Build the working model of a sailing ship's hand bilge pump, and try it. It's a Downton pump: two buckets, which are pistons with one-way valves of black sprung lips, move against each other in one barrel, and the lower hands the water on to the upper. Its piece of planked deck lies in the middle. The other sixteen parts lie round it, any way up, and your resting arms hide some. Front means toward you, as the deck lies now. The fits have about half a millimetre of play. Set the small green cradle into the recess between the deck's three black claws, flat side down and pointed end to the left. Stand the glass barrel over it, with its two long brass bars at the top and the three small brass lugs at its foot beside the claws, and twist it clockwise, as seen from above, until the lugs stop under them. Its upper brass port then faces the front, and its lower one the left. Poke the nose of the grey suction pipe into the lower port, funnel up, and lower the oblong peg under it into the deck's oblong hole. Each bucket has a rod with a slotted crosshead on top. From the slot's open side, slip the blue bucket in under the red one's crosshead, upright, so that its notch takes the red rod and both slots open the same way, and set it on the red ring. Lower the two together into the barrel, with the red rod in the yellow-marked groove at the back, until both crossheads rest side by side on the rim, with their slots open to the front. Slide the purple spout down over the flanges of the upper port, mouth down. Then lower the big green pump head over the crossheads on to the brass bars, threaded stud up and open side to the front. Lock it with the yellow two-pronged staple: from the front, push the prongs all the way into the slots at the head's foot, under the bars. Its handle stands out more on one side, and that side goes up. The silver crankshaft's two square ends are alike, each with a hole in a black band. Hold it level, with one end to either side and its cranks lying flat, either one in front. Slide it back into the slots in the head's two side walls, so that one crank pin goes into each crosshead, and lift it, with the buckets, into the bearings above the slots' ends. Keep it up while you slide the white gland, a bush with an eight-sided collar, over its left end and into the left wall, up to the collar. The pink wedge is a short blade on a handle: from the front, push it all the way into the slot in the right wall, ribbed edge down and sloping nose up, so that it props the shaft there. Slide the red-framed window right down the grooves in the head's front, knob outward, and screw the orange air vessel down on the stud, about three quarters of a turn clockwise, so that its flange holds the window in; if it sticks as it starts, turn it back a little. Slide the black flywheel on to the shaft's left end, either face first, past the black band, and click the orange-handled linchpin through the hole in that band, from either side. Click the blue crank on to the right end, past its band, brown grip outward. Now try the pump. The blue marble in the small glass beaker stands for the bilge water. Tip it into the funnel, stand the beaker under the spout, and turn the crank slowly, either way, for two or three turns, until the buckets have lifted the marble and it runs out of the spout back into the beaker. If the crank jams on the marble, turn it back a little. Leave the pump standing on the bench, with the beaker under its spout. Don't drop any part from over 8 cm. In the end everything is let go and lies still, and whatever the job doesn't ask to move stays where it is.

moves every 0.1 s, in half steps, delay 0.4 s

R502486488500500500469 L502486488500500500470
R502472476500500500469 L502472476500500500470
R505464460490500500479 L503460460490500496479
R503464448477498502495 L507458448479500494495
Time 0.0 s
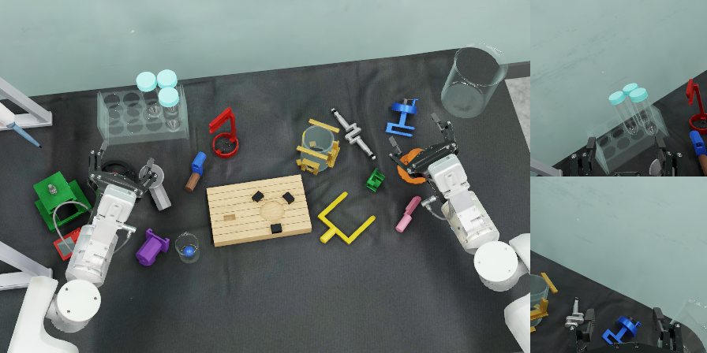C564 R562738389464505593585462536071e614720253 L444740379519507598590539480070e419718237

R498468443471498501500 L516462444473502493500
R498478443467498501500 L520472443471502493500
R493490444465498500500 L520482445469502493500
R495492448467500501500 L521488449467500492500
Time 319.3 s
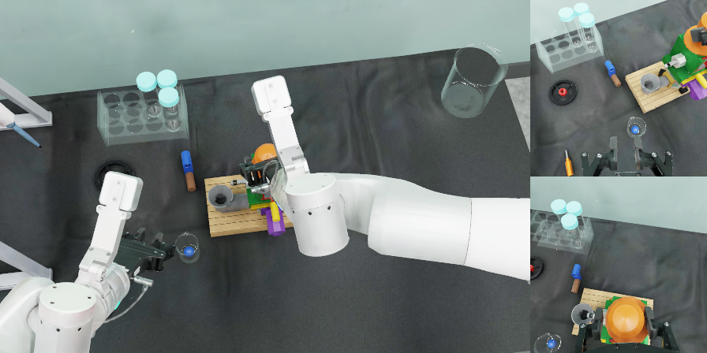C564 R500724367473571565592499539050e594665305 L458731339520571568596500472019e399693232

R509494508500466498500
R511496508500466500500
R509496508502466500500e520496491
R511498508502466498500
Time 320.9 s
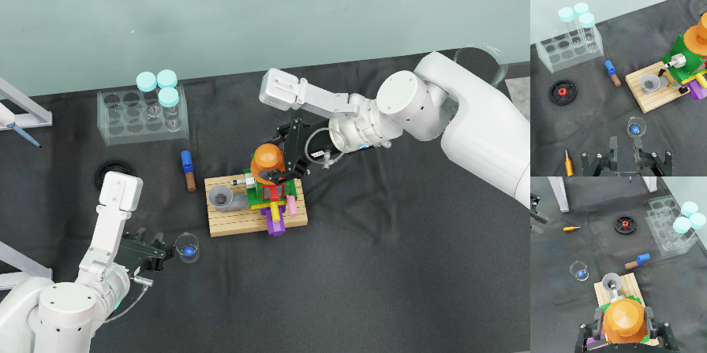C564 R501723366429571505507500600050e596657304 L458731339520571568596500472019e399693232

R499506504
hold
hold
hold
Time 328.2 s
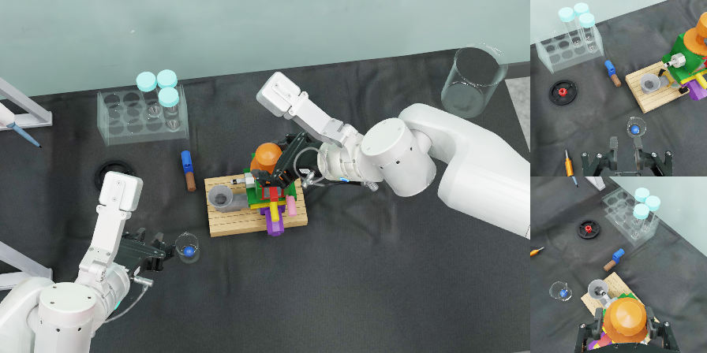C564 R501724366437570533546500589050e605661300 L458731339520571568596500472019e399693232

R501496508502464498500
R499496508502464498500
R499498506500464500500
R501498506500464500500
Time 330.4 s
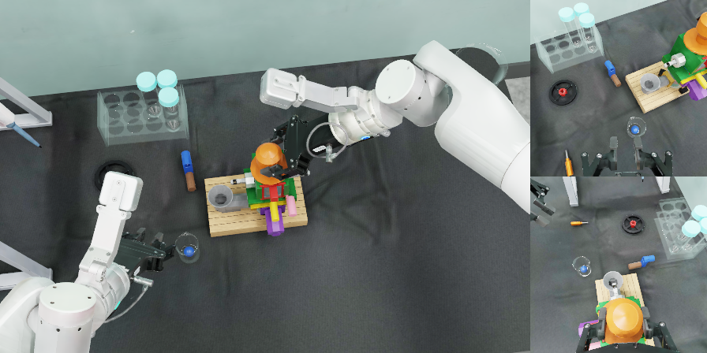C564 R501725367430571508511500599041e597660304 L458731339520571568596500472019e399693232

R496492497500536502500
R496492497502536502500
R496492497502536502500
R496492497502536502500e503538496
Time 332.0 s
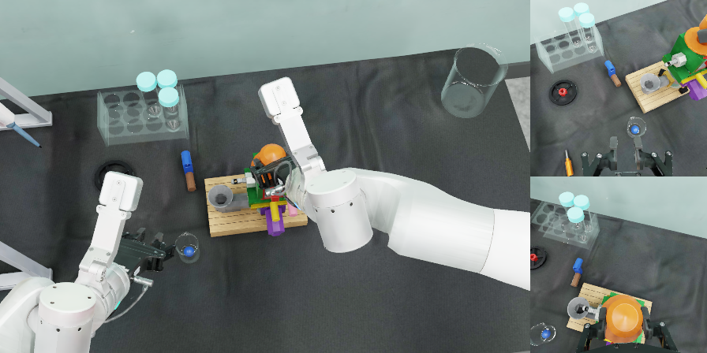C564 R503725368476571566593499535041e595676303 L458731339520571568596500472019e399693232

R494494501502520502500e465462512
R497490504e489472506
R499490504
R497492504
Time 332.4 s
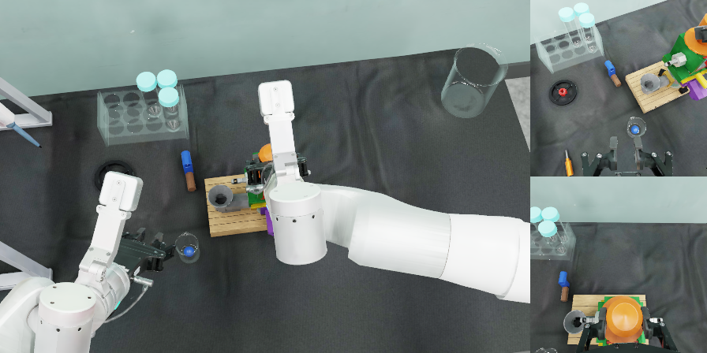C564 R502725368494571571600500509041e586677305 L458731339520571568596500472019e399693232

R499492504
R499492504
R499494504
R500496502
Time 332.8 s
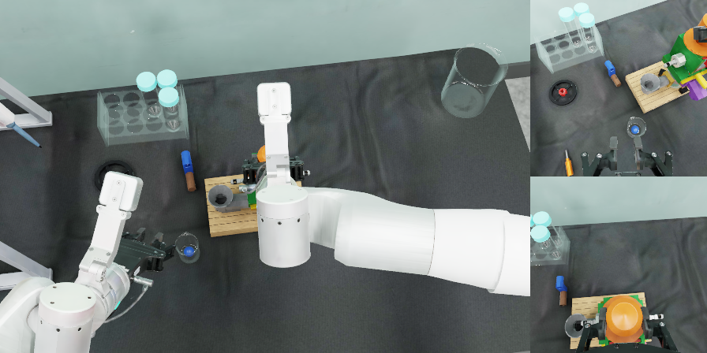C564 R502725367495570571600499507040e583674306 L458731339520571568596500472019e399693232

hold
hold
hold
R500498502500500500514
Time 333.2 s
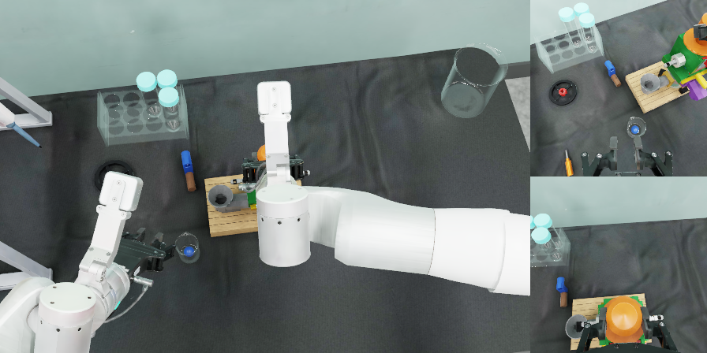C564 R502725368495570571600500507040e583673306 L458731339520571568596500472019e399693232

R500498502500500500510
R500504498500500498506
R501506496
R499506496
R498504498
R498504498498486500500
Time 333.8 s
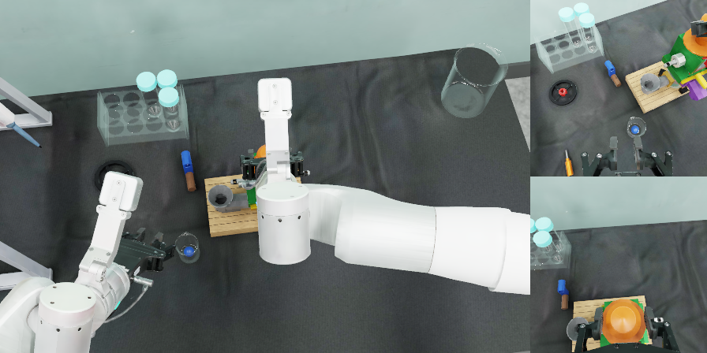C564 R502723369495569572600500507050e583673306 L458731339520571568596500472019e399693232

R500502500498472500500
R508500503500466500500
R509496506502466500500e554466491
R508496503500466500500e550466490
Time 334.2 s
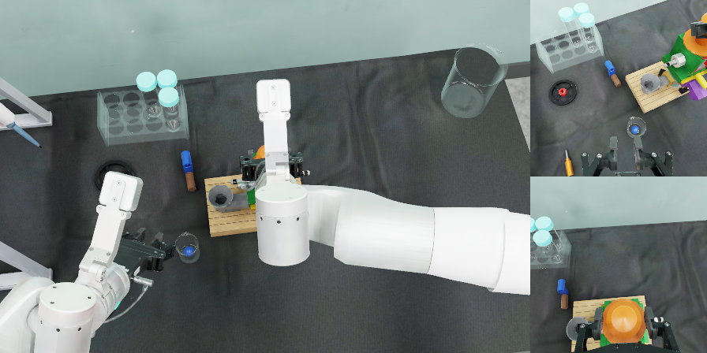C564 R501724368492570571599500511050e585672306 L458731339520571568596500472019e399693232

R509492506502466498500
R507494505502466498500
R510498504500466498500
R507496505500468500500
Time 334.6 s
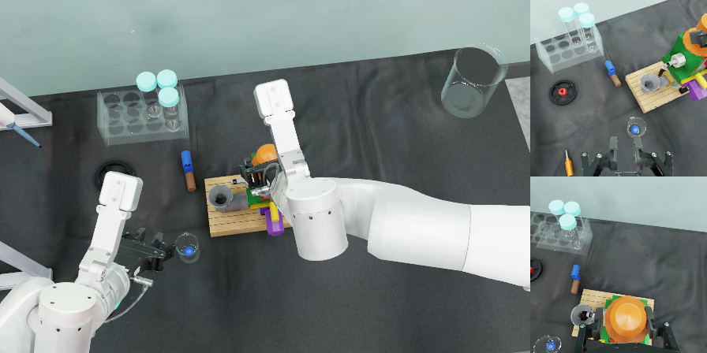C564 R501725367474570566593500537050e594669304 L458731339520571568596500472019e399693232

R509496508500468500500
R507498505500466500500
R509498506500466500500
R507498505502468498500
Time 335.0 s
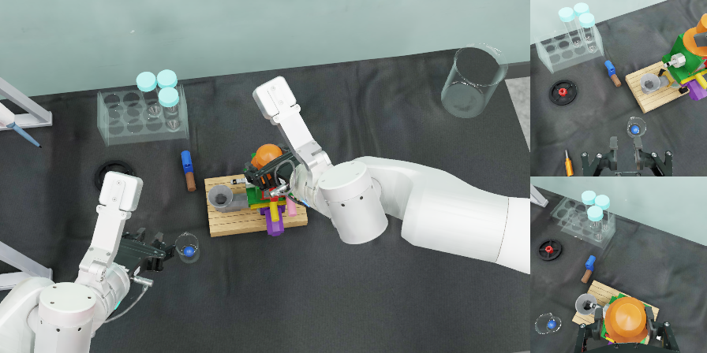C564 R500724367458570557580500559050e602666302 L458731339520571568596500472019e399693232

R507498507502468498500
R507498507500466500500
R509496508500466500500
R507496507500468498500
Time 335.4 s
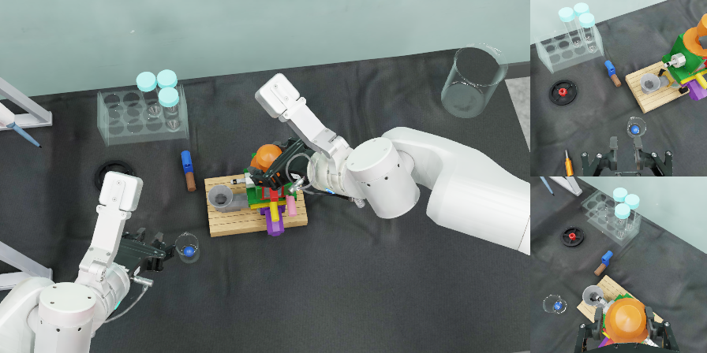C564 R500724367444570545562500578050e605663300 L458731339520571568596500472019e399693232

R503496507502468498500e487496506
R501496506502482500500e491504505
R501500506
hold
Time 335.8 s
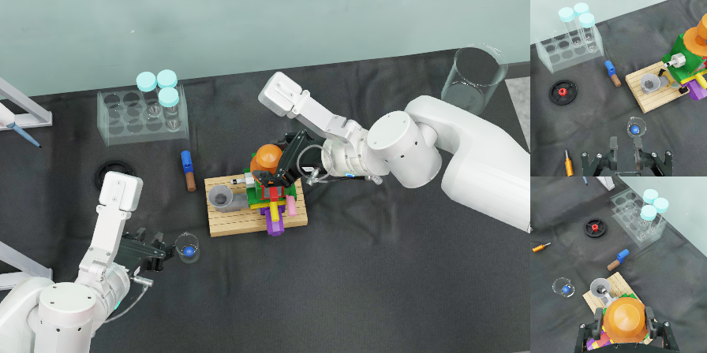C564 R501725366435570528540500592050e606660300 L458731339520571568596500472019e399693232

hold
hold
R496500497500500500495
R498500498500500500495
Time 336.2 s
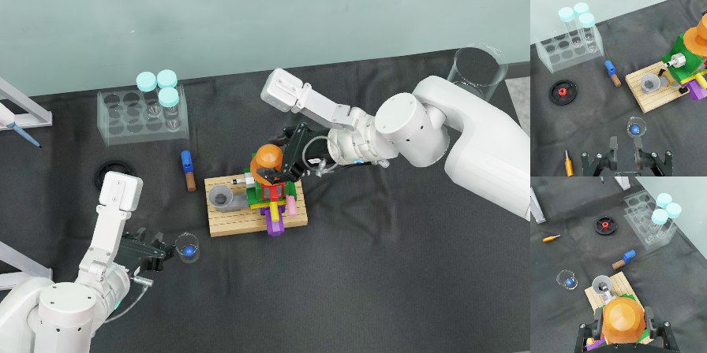C564 R501724368433570524533500594050e604660301 L458731339520571568596500472019e399693232

R498500498500500500495
R500500500500500500495
R500500500500516500495
R500500500500530500495
R501502494500532500495
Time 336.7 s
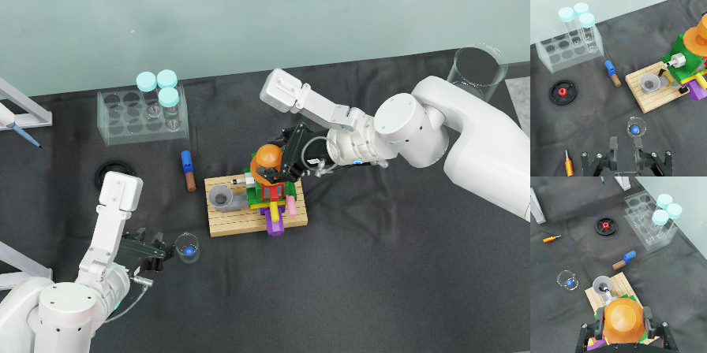C564 R501724367433570524533499594046e605660301 L458731339520571568596500472019e399693232

R501502496500534500495
R501502496500534500495
R501502496500534500495
R501502496500534502508
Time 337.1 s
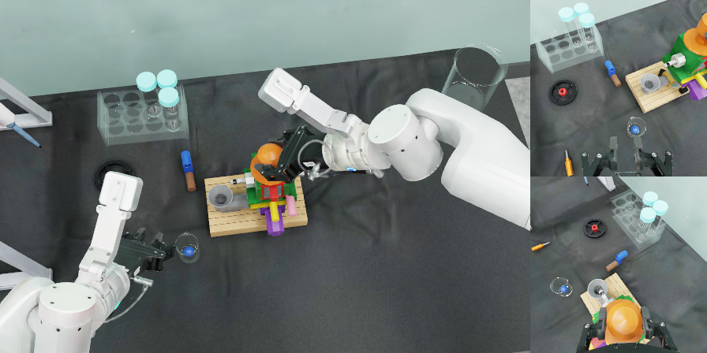C564 R501724368438570536549499587041e606662300 L458731339520571568596500472019e399693232

R499502496500534502500
R499502496500534500500
R497502495500534500500e474532508
R497502495500534500500e470532509
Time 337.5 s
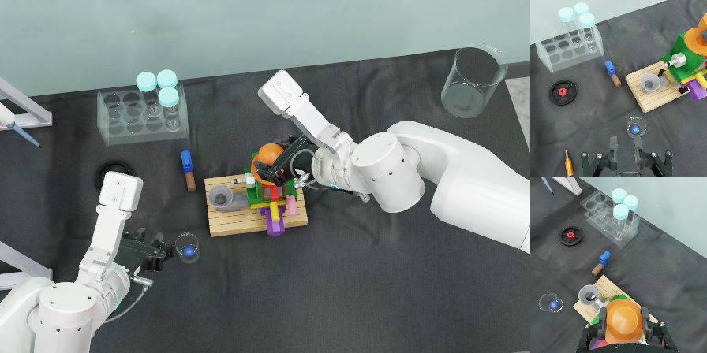C564 R502724368449570551570499572041e605666300 L458731339520571568596500472019e399693232

R496502497500534502500
R496502497500534500500
R496500497500534500500
R496500497500534500500
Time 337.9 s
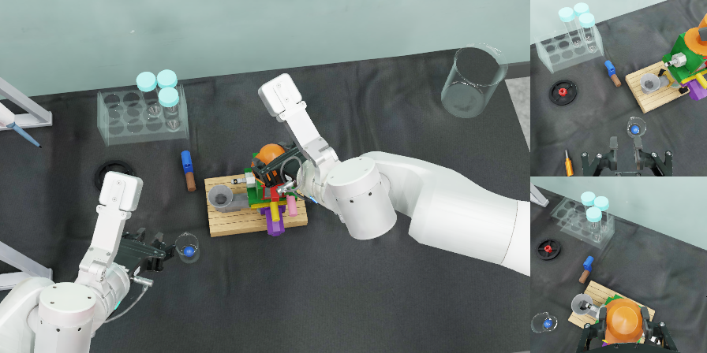C564 R502724368464569562586499551041e601671302 L458731339520571568596500472019e399693232

R496500497500534502500
R496500497500534502500
R496500499500534500500e445482513
R496502499500520500500e464478510
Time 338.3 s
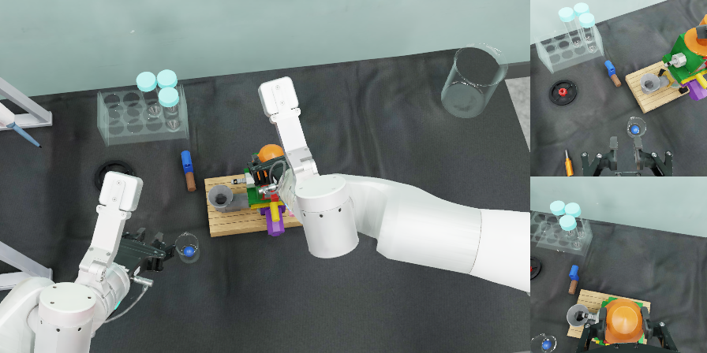C564 R502724368481569569596499527041e593674304 L458731339520571568596500472019e399693232

R498498502
hold
hold
hold
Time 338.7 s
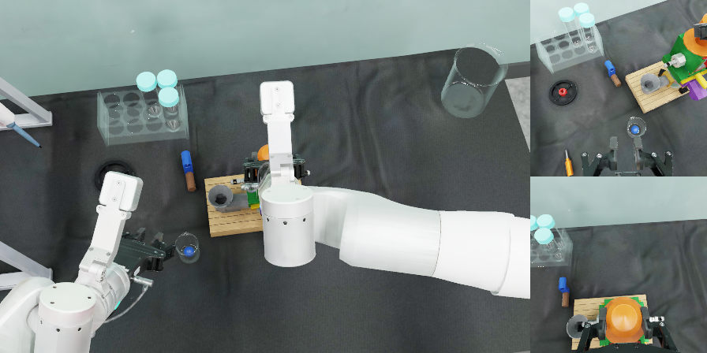C564 R502725368495569572600500506040e585675306 L458731339520571568596500472019e399693232

R500498500500500500514
R500498500500500500512
R500498500500500500508
hold
hold
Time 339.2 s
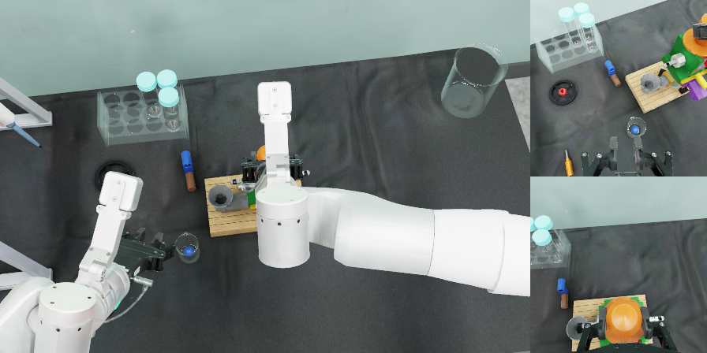C564 R502725368495569572600500506044e583674306 L458731339520571568596500472019e399693232

hold
R502484486
R503470472
R503458468504500503500e513430504
R507456469507500507500
R515470474511500520500
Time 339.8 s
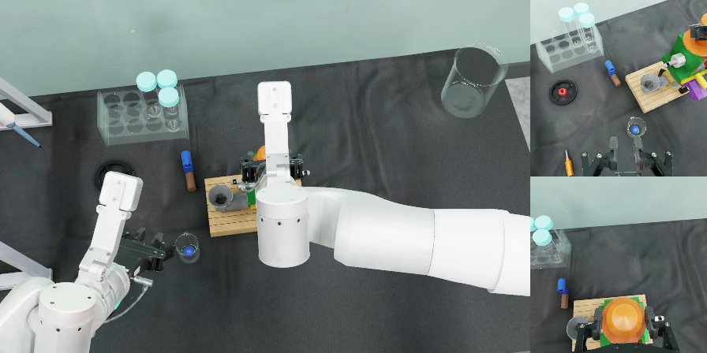C564 R502724366495570571600500506051e584671306 L458731339520571568596500472019e399693232

R522488477513500531500
R532510481510500536500e576504481
R533524483506500536500e577508475
R540522493508500534500
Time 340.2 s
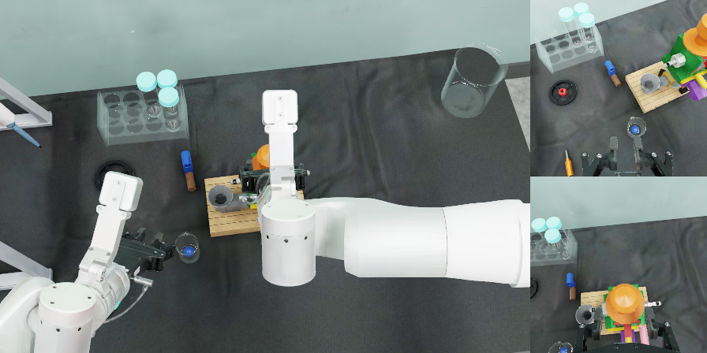C564 R502716360490566574599508507051e589663306 L458731339520571568596500472019e399693232

R538528492506500536500
R540540491502498535500
R539540495502498537500
R543542497502498537500
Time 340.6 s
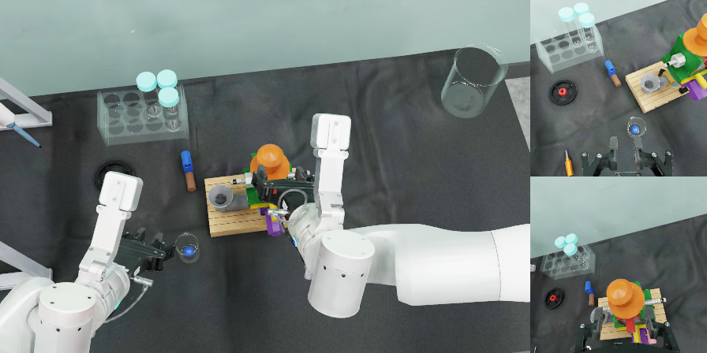C564 R507717358472554579594534510051e603666301 L458731339520571568596500472019e399693232

R543546497502498535500
R543548497500496535500
R543548499498496534500
R546546504498496536500
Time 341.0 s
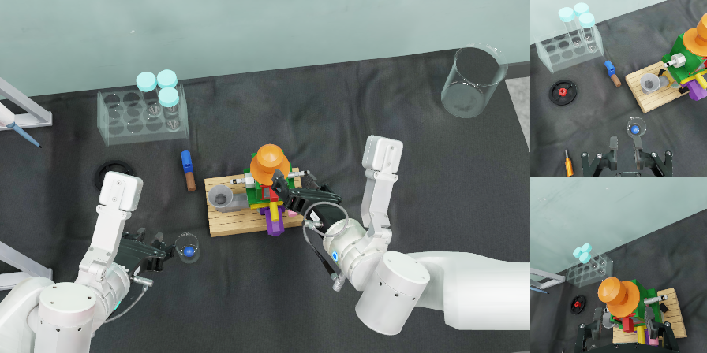C564 R512722357456541580580558514051e616674292 L458731339520571568596500472019e399693232

R542546503498494536500
R542548505496492534500
R537546506494492534500
R535544510495492532500
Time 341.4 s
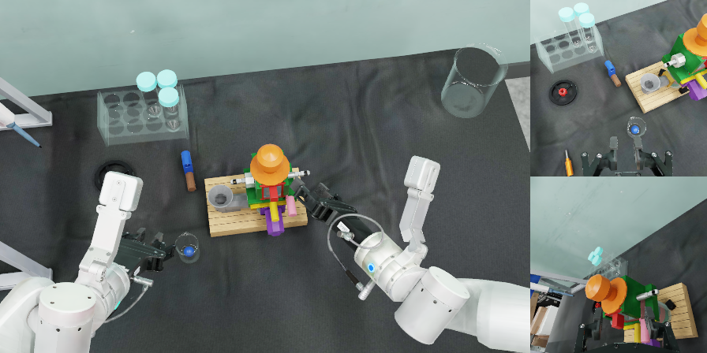C564 R518728357442526578561577520051e625682282 L458731339520571568596500472019e399693232

R531544507497490532500e497548471
R525540510496488534500e488554476
R523544510492486533500
R510538514493484531500
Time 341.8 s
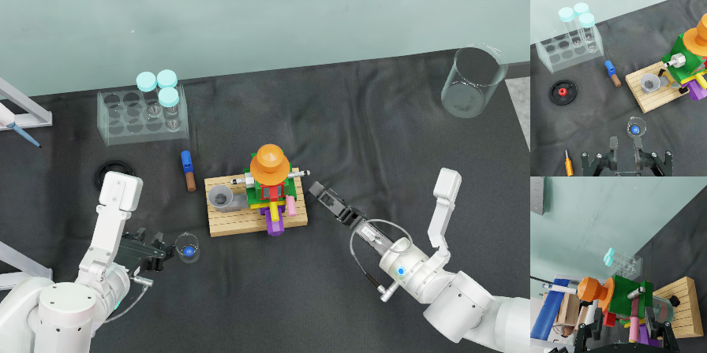C564 R524734358432511572537590522051e628688276 L458731339520571568596500472019e399693232

R503528519495486530500
R498518514497492520500e471546491
R494512511497498508500e481540483
R492508509497500506500
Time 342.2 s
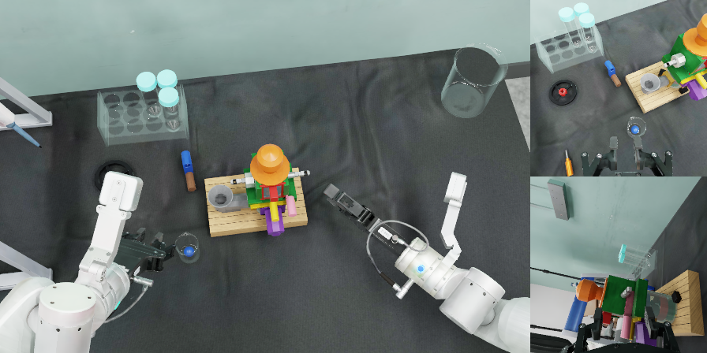C564 R527740360423495564511597522051e625697273 L458731339520571568596500472019e399693232

R489504506
R489502506499498504500
R488500508e485520493
R488498510499498504500e483524491
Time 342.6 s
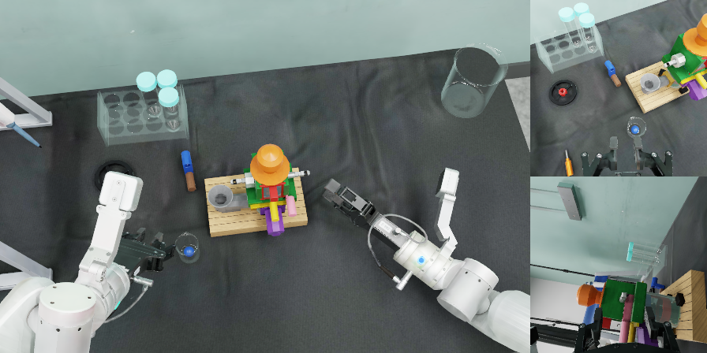C564 R525742363422488561501598521051e620703273 L458731339520571568596500472019e399693232

R495504505
R500508500
R500504498
hold
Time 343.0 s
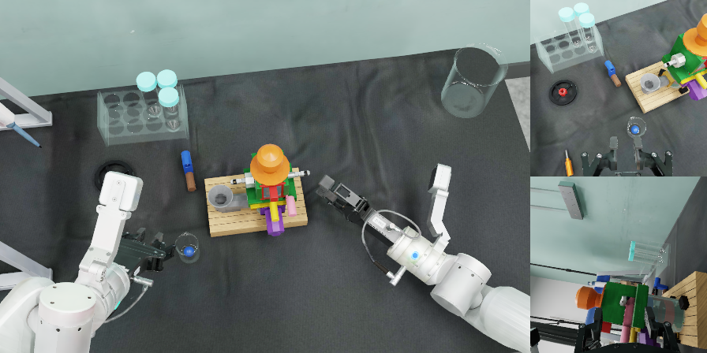C564 R523741365421486560498598521051e617706273 L458731339520571568596500472019e399693232

R501502496
hold
hold
hold
hold
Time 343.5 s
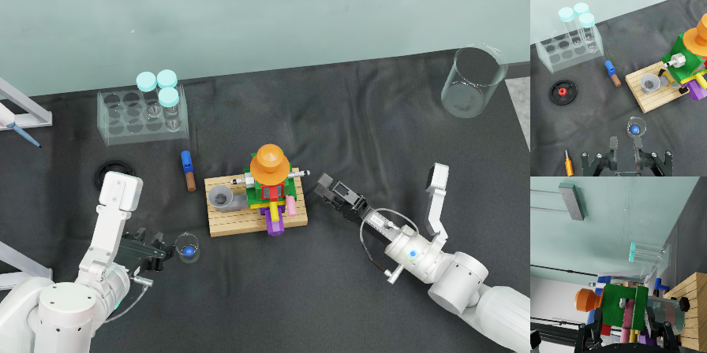C564 R523742365421486560498598520051e616707273 L458731339520571568596500472019e399693232

R495500505504500501465
R490498510506500501465
R485498514506500501476
R483494515508500501494
R481496515506500501500e475518504
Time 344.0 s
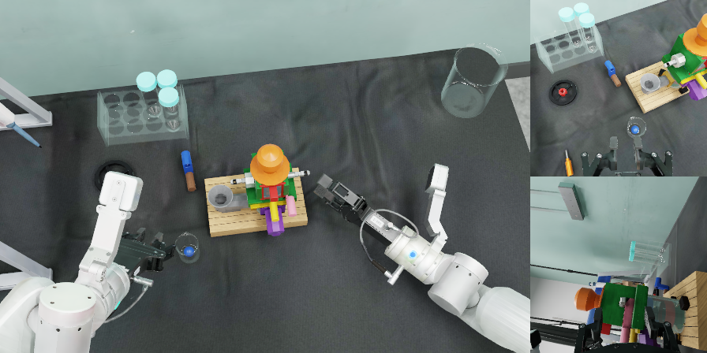C564 R523742365421486559498598521041e615708273 L458731339520571568596500472019e399693232

R479496515e477516502
R488498510
R489500506
R488500508
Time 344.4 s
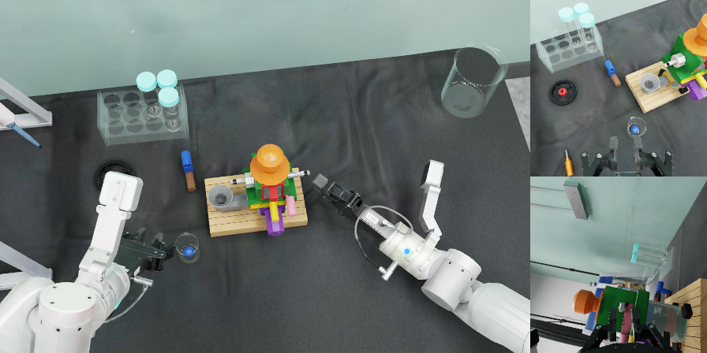C564 R520741367421482558497597526018e612709274 L458731339520571568596500472019e399693232

R486496510
R486494512
R486494512
R488494508
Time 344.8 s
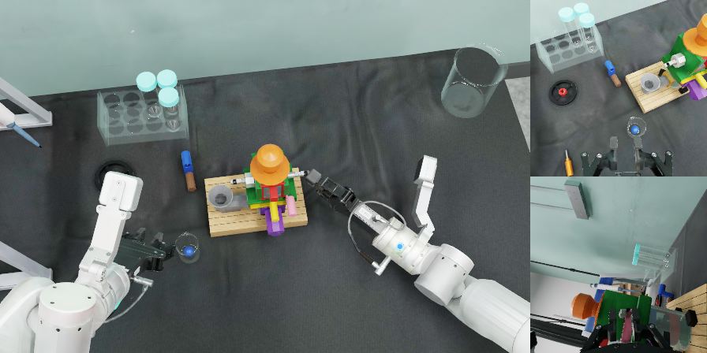C564 R518741369421482559497597525018e610711275 L458731339520571568596500472019e399693232

R493496505
R497498504
R498498502
R498496502
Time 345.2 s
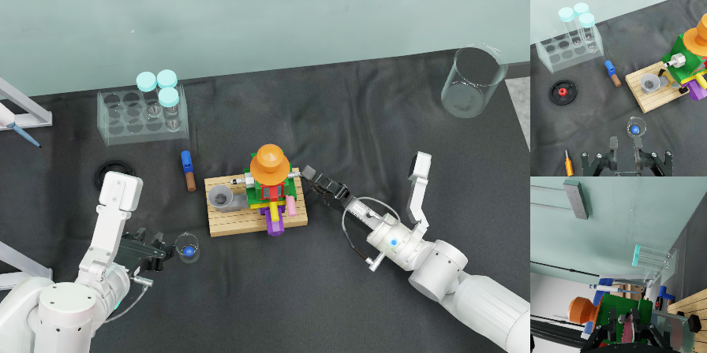C564 R516741370421482559497597525018e608711276 L458731339520571568596500472019e399693232

R498496502
hold
hold
hold
R500500500500500500482
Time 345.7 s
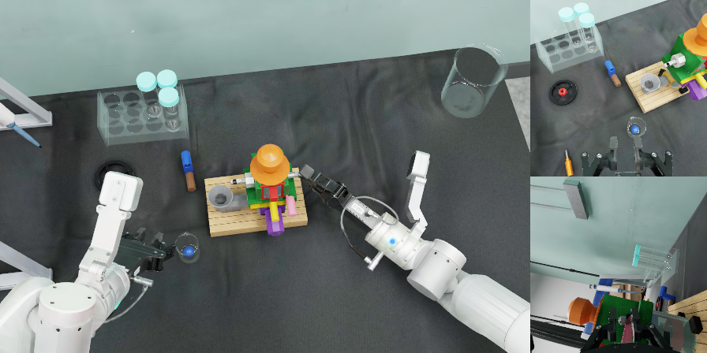C564 R516740370421482559497597525018e608711276 L458731339520571568596500472019e399693232

R500500500500500500482
R500500500500500500491
R500500500500500500493
R500500500500500500493
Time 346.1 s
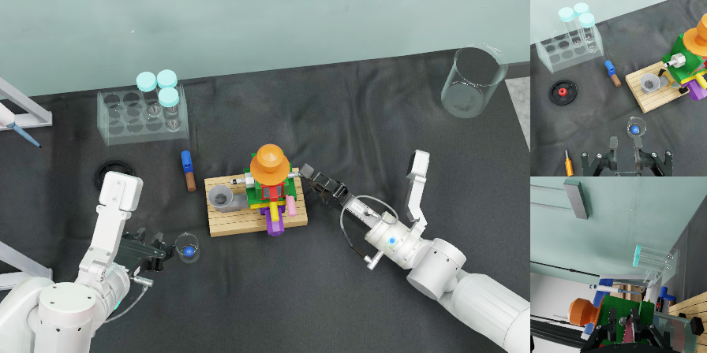C564 R515740370421482559497597525009e608711276 L458731339520571568596500472019e399693232

R500500500500500500493
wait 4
R500500500488498498493
R500502500474498496493
R502502500470498495493
R502502498468500495493
R504502499471500493493e519506475
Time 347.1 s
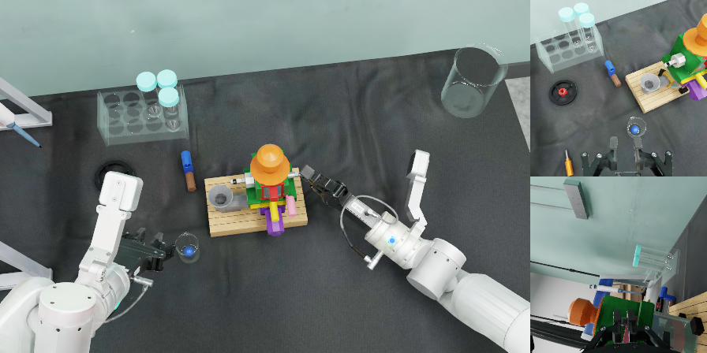C564 R515740371421484559497598522008e609710276 L458731339520571568596500472019e399693232

R504502499471500493493e511514471
R504502499482502499493
R505502497
R504502499
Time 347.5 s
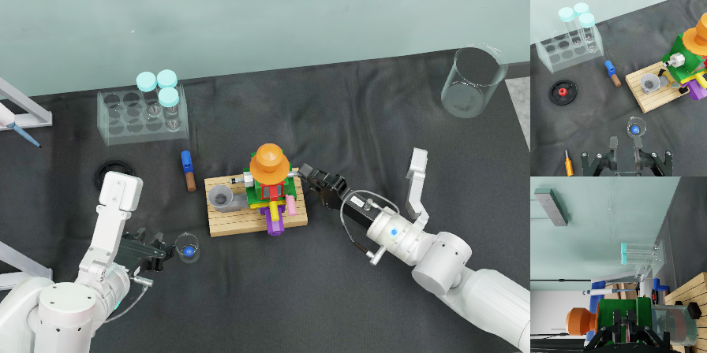C564 R515740371420501560502600500008e613708274 L458731339520571568596500472019e399693232

hold
hold
hold
R502500498500500500514 L500500500500500500512
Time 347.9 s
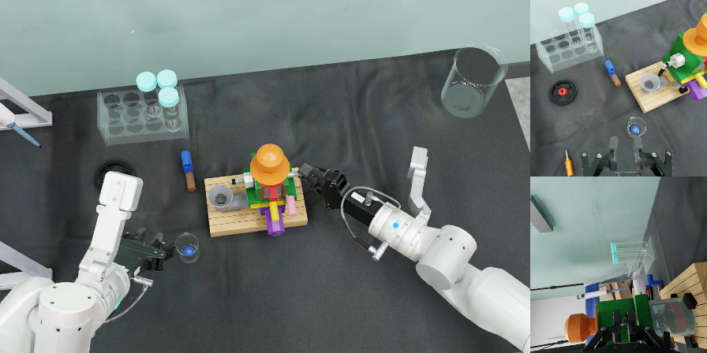C564 R515741371420507560502600492008e614710272 L458731339520571568596500472019e399693232

R502500500500500500508 L500500500500500500512
R500502500500500500506 L500500500500500500508
hold
hold
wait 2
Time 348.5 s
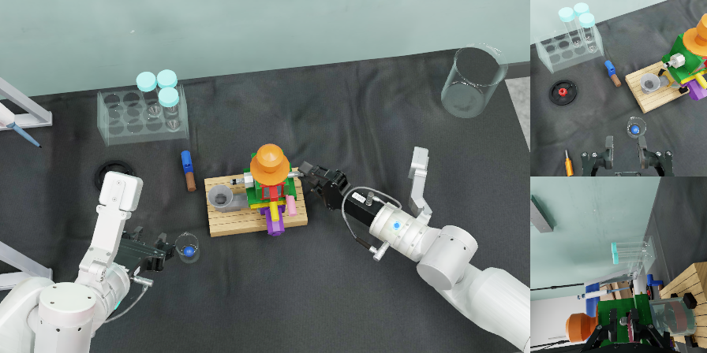C564 R515741371420506560502600492016e614710272 L458731339520571568596500472030e399693232

R515500486 L488512512502500498500
R531498475 L476524524504498499500
R543498473501502496500 L458542531504496501500
R543498475503502494500e528504456 L455548535506496499500
R532498479e515512460 L461540526
R530502481504502489500 L460540522504496499500e497492495
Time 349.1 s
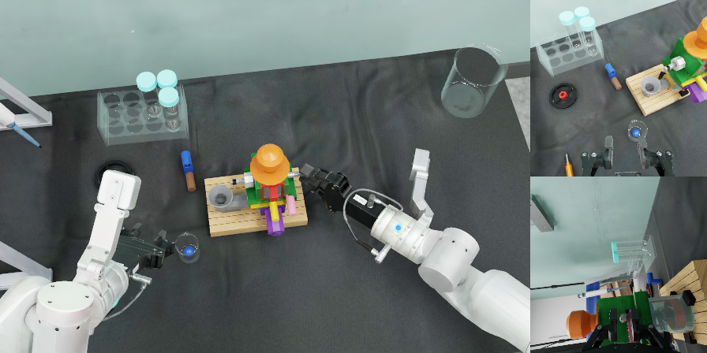C564 R518741368420506560502600492016e616710269 L455732342520569570596501472030e399693231

R530500479508502477500 L454540531511496498500
R532494481510504477500 L451546528508494499500
R529494483510502477500e526484476 L453548528506494499500
R525496484510502475500e524486478 L456546533509496497500
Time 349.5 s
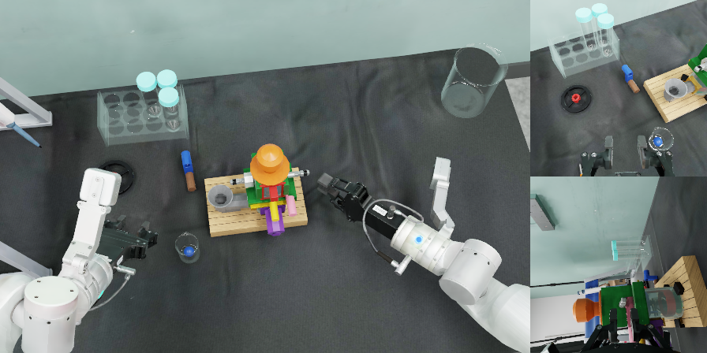C564 R524740364421509561507600495016e622709263 L448739349519565574597501474030e399694231

R524492488510502479500 L456544531509496497500
R520494487510500477500 L461544536509496497500
R524494490510500475500 L466546545511496496500
R520492489508500477500 L470544544509494495500
